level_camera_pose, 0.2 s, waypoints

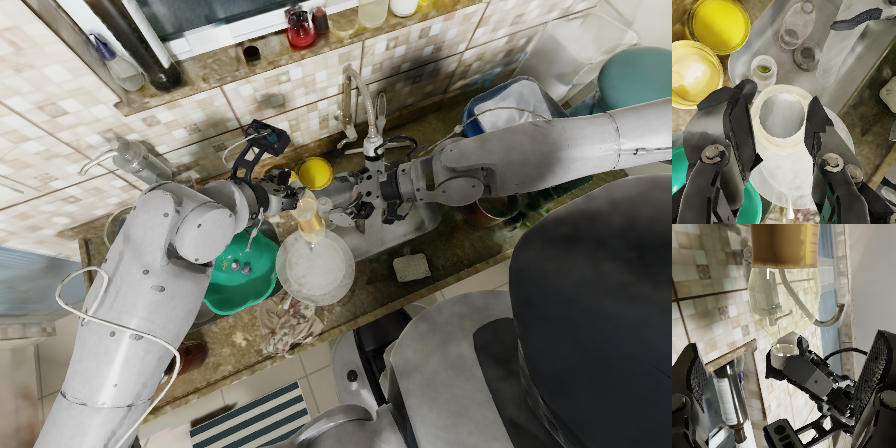R -7 548 231, -89 46 -1, -7 -15 -99, 98. L -86 512 241, 43 73 53, 87 -16 -47, 28. Camera 818, 0 95 30, 100 0 0
R498637308411546499493485401098 L479628310543573553587484453028

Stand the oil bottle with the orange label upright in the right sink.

L479628310544573553586484451000
